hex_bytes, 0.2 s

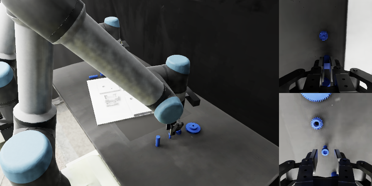R 125 604 616, 0 100 0, 31 0 -95, 27. L -143 627 1139, 0 100 0, 32 0 -95, 9. Camera 660, 0 57 82, 100 0 0

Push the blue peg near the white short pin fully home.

7FF7FC804800800800AFE7FB8017D0800800800FFB
